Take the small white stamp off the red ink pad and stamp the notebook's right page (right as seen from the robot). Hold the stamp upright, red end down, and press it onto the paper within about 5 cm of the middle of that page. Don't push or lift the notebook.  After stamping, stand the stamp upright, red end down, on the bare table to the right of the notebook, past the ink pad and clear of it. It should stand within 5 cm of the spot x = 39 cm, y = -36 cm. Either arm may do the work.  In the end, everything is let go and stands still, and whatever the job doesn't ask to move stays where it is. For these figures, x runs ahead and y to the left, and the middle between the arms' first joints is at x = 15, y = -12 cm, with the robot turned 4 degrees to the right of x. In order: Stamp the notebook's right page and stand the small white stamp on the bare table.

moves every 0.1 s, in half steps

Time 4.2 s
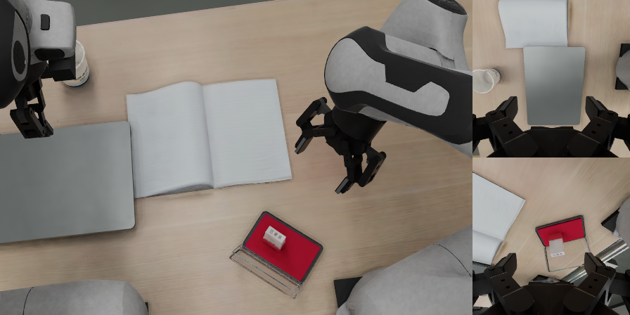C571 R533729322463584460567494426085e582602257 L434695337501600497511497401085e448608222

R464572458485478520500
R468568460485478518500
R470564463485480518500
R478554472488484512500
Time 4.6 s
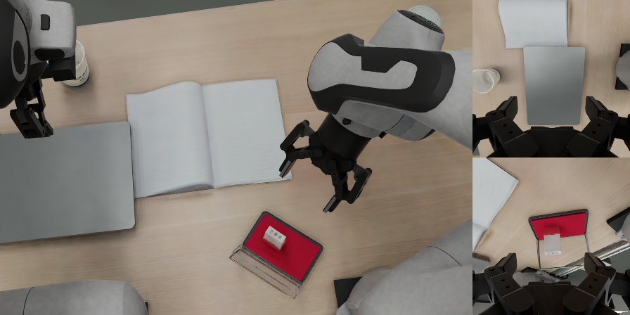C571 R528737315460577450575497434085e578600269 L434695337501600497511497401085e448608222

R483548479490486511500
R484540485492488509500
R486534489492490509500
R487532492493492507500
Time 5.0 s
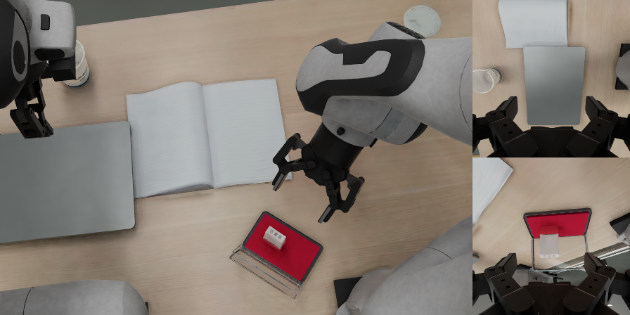C571 R526741312460573445580499439085e573600277 L434695337501600497511497401085e448608222

R489528492495494505500
R489528492495494505500
R489526492495494505500
R489526492495494505500
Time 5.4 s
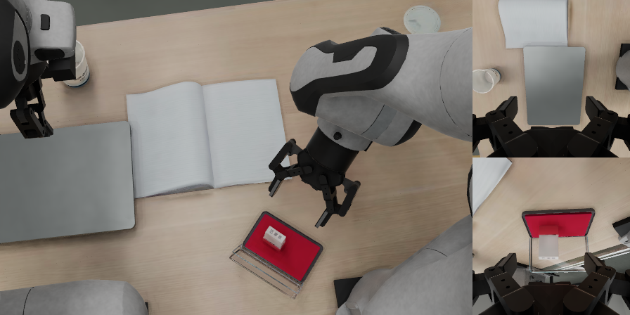C571 R525744310459571443582500442085e570600281 L434695337501600497511497401085e448608222

R491522494495496503500
R494520499496498501500
R496516501
R495512503
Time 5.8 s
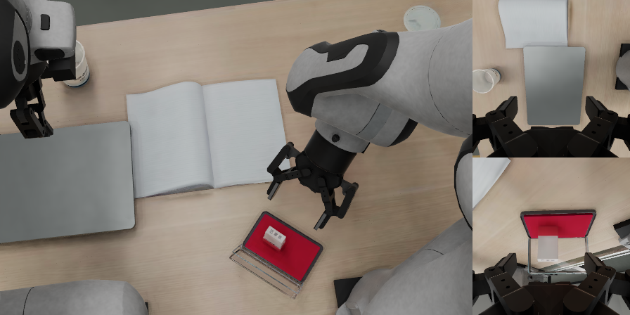C571 R525745310460571442582500443085e568600284 L434695337501600497511497401085e448608222

R496512501
R496510501
R496510499
R498510500
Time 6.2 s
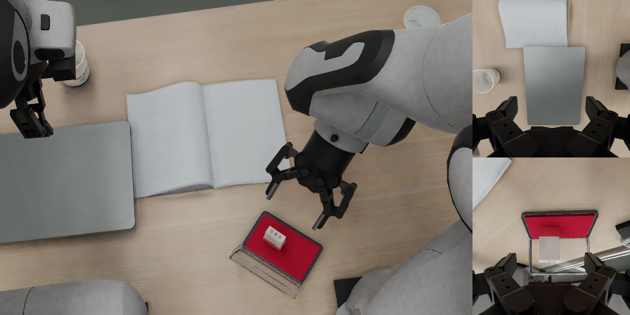C571 R524746310459570441582500443085e567600285 L434695337501600497511497401085e448608222

R500506502
hold
hold
R500496500
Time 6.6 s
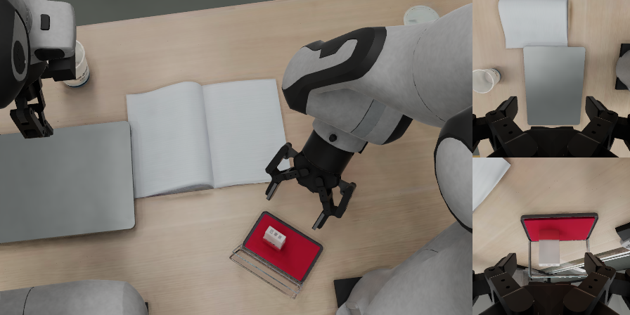C571 R524747310460570441582499443085e565601287 L434695337501600497511497401085e448608222

R498494498
R498494498
R498494498
R498494498
R498494498
R498494498
R487500484500502502494
R473504469500502502494
R468516460500502502489
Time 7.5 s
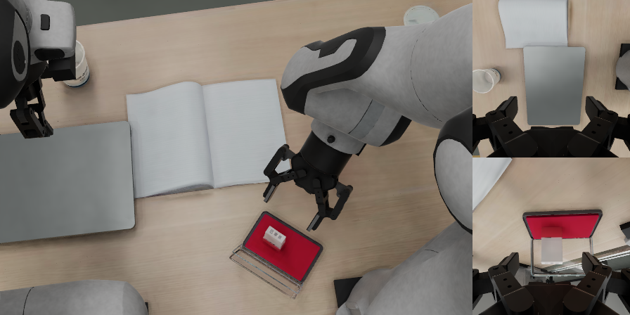C571 R522747309458569441581500442079e565601287 L434695337501600497511497401085e448608222

R473526457502500500494
R482534463503500496495
R491536470
R496536477503500494494
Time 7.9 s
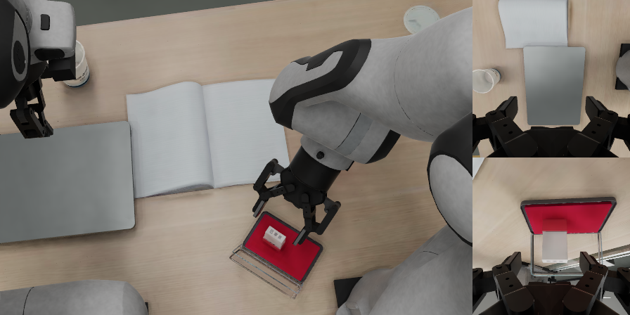C571 R517749303456568442581501441074e563601287 L434695337501600497511497401085e448608222

R499536484501500494494
R502536486501500494495
R502536486
R502536486501498494500
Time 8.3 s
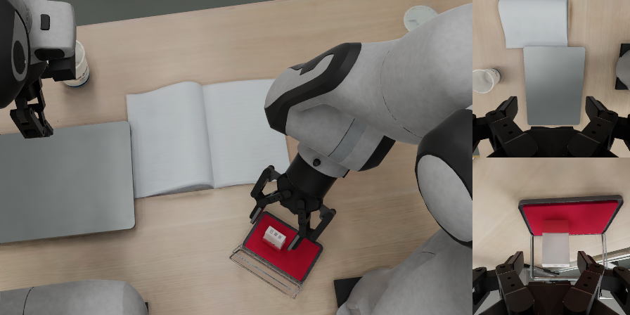C571 R516751302455568442580502440068e561601288 L434695337501600497511497401085e448608222

R503534484501498494500
R506530487501496494500
R508524491501496494500
R509522495501498494500
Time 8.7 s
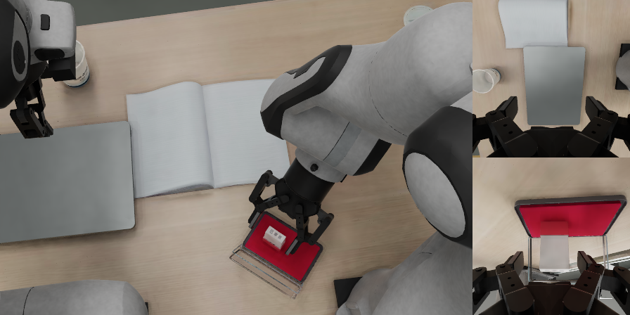C571 R515752300455568442580501440068e559602289 L434695337501600497511497401085e448608222

R509518497501498494500
R509518497501498494500
R509518497501498494500
R509516497
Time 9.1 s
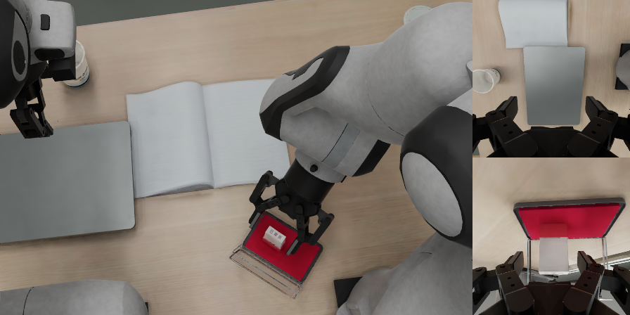C571 R516753300456569442580501440068e558602290 L434695337501600497511497401085e448608222

R507514497
R504508499
hold
R497498504
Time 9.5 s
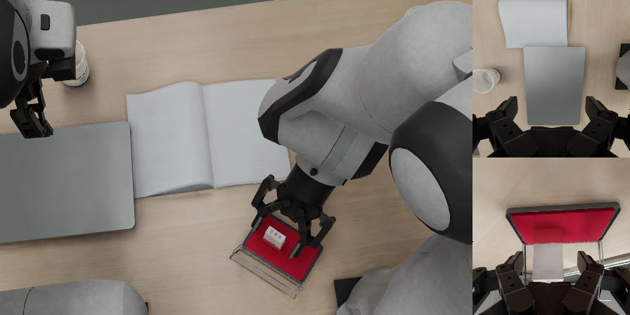C571 R517755299458570442581499441068e557602291 L434695337501600497511497401085e448608222

R495496505
R495496505
R497496506
R498496502
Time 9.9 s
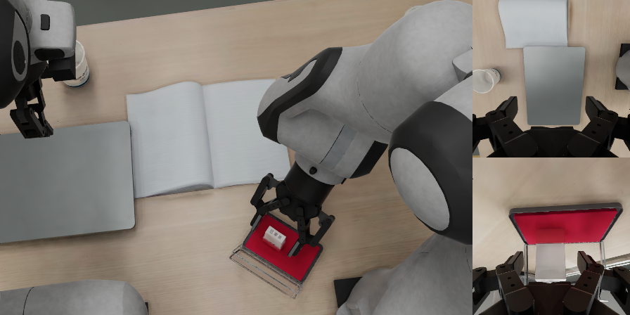C571 R517755300458570442581500441068e556602291 L434695337501600497511497401085e448608222

hold
hold
hold
R500498500500500502460
R500498500500500502460
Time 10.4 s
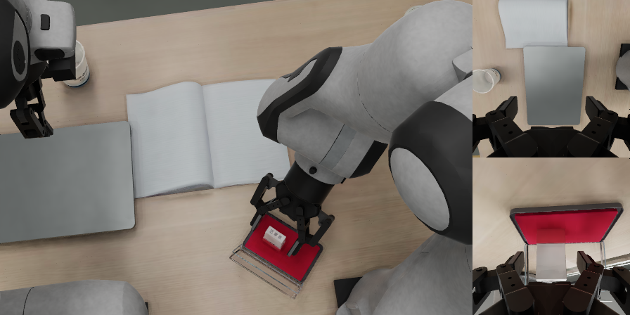C571 R516755300458570442581500441060e556602291 L434695337501600497511497401085e448608222

R500498500500500502460
R500498500500500500460
R500498498500500500462
R498498498500500500467
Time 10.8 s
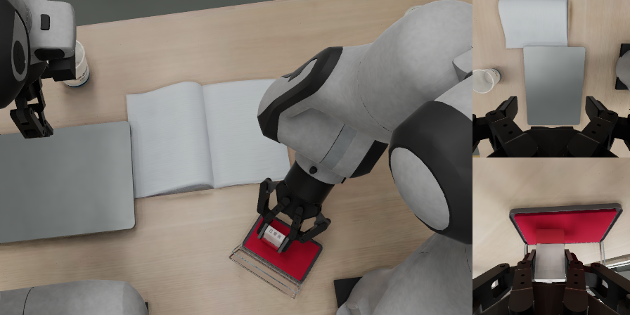C571 R517755300458570442581500441033e557602291 L434695337501600497511497401085e448608222

R500498498500500500467
R500498498500500500467
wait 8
R496466510
R494436521
R490430551
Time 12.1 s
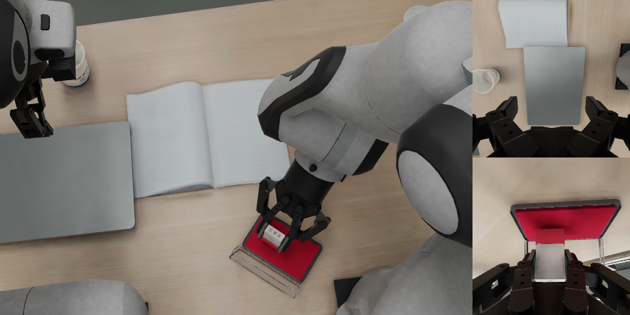C571 R516752301458569441581499442033e559602290 L434695337501600497511497401085e448608222

R483434578
R482448586
R485472593
R488492595
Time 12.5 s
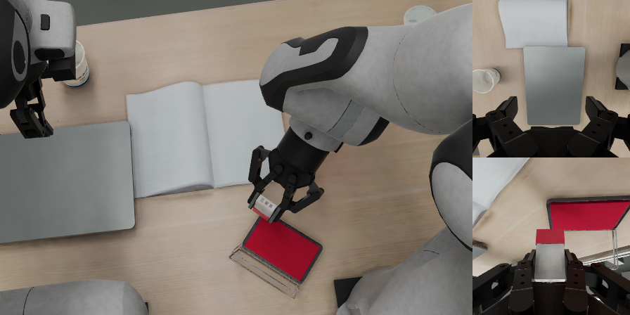C571 R512743313454569444580504440033e563601286 L434695337501600497511497401085e448608222

R491504592497498493490
R494518596495496491490
R495526601494496489490
R496530599492494488490
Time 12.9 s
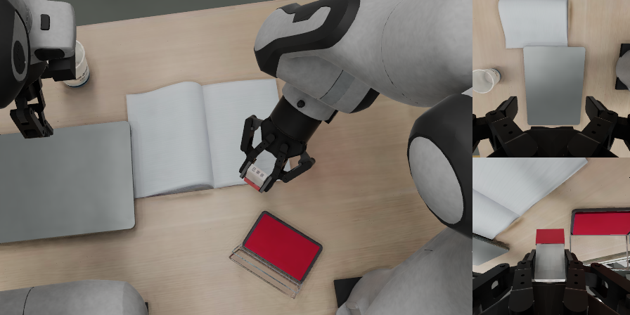C571 R508741325453569445579506439033e560602291 L434695337501600497511497401085e448608222

R495530601492494488490
R493530602494494489490
R493530600494494489490
R494532594494494489490
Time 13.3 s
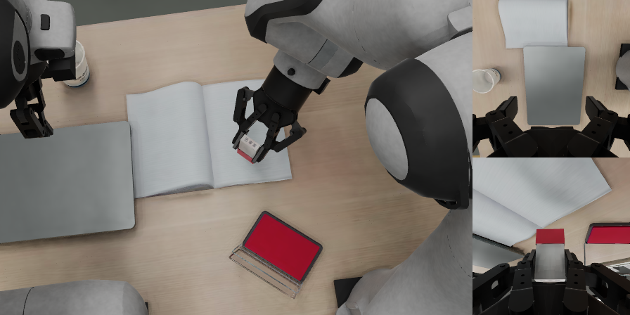C571 R505742339453569445579505439033e553606300 L434695337501600497511497401085e448608222

R498534587494496489490
R500536575494496489490
R502536563494496489490
R502532547494494489490
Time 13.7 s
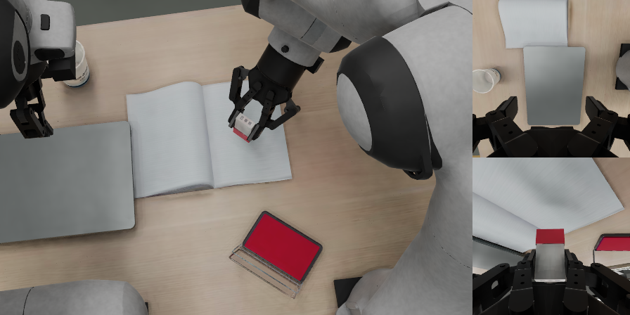C571 R504744349453569444579505439033e549610307 L434695337501600497511497401085e448608222

R504536535496494489490
R504538525496496489490
R507540519496496489490
R505540517496496489490
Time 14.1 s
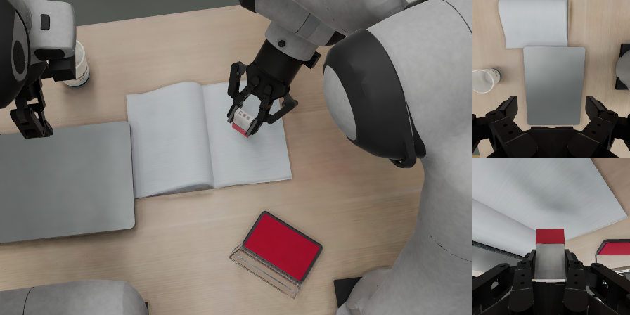C571 R503746352454569444580504440033e547612310 L434695337501600497511497401085e448608222

R505540519495496491490
R505540519497496491490
R505540521497496491490
R503534517497496493490
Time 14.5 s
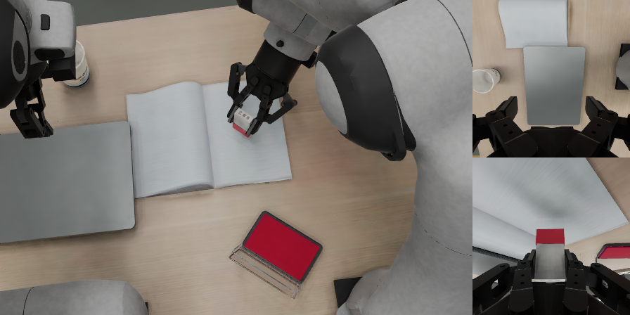C571 R503749353455569443580502440033e546614312 L434695337501600497511497401085e448608222

R504530515499496494490
R504524513499496494490
R504522511499496494490
R504520511499498494490
R504520511499498494490
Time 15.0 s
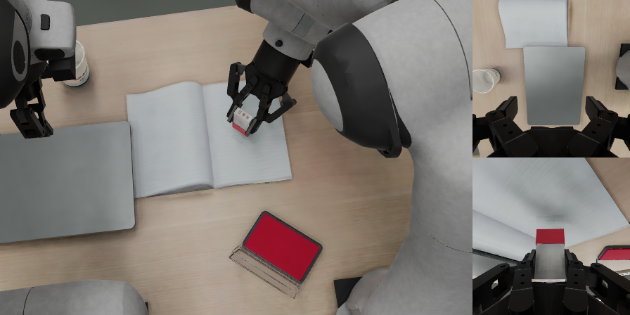C571 R503750353456569443580502440033e545615314 L434695337501600497511497401085e448608222

R505520509499498496490
R505518507
R505512505
R504504501
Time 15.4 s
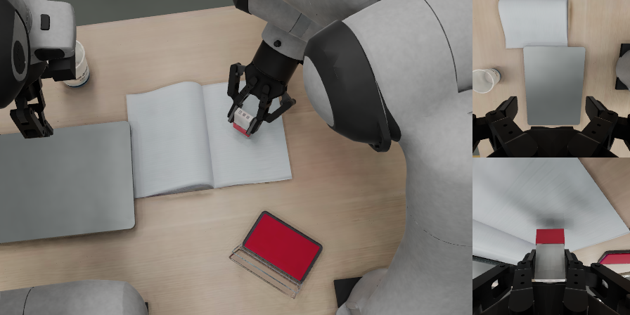C571 R504753355457570442580500440033e543616316 L434695337501600497511497401085e448608222

hold
R500492498
R500492498
R500492498
R501492496
R501492496
R501492496
R499492496
R499492496
R499502496
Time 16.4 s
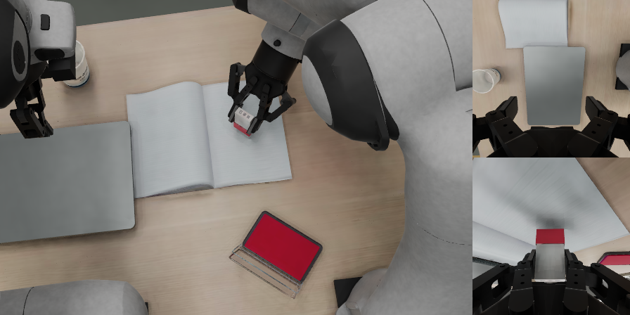C571 R504753355458570442581500441033e543617316 L434695337501600497511497401085e448608222

R501510496
R501516496
R503516496
R502522498
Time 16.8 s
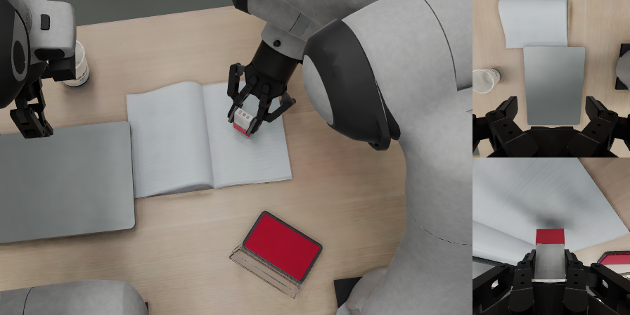C571 R504753355457569442581500441033e543617316 L434695337501600497511497401085e448608222

R502528498
R502534498
R502538500
R502536502
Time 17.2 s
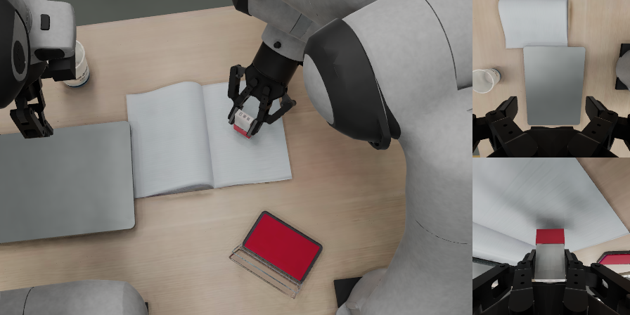C571 R504754354457569442581500441033e543617316 L434695337501600497511497401085e448608222

R501534504
R499532504
R499530506
R499528506
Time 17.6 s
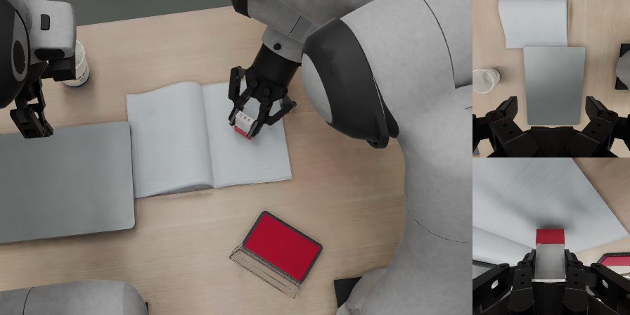C571 R504755354458570442580499441033e543617317 L434695337501600497511497401085e448608222

R499526506
R497518506
R495514505
R495514505
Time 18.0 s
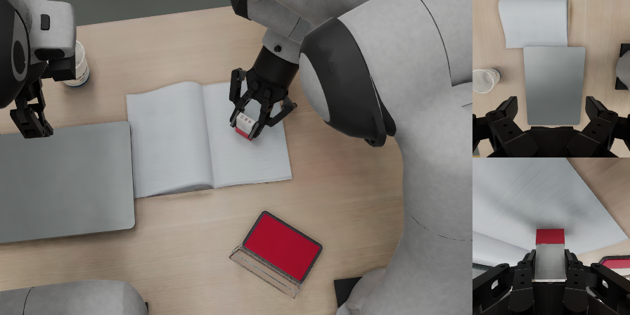C571 R505756354458570442581499441033e543618317 L434695337501600497511497401085e448608222

R495514505
R495514505
R495514505
R495514505
R495514505
R495514505
R495514505
R495514505
R497474506
R499436504
R521420493
R548408482
R570406467
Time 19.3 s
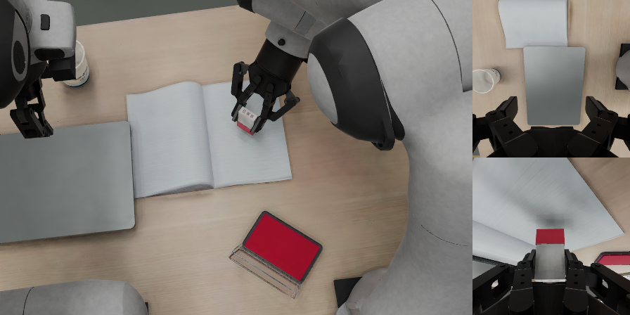C571 R507751355458570442581501442033e545615315 L434695337501600497511497401085e448608222

R587424450
R595442441
R598458433
R574466443
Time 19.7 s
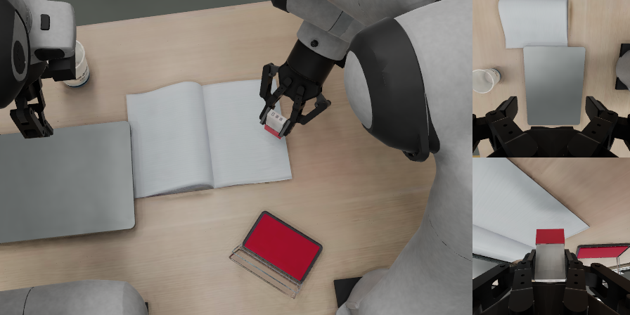C571 R520746350457570443580500440033e552610309 L434695337501600497511497401085e448608222

R572470445
R576472448
R584474443
R569474453
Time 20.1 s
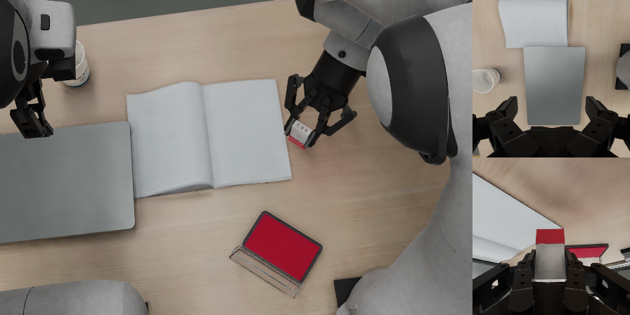C571 R530746345458569442580499440033e557608307 L434695337501600497511497401085e448608222

R571472451
R573472449
R576474448
R580482446
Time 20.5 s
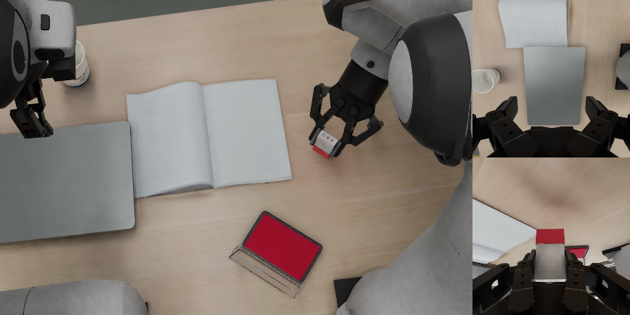C571 R541746340458569442580498440033e561606305 L434695337501600497511497401085e448608222

R580490446
R562494454
R545510463
R527520470
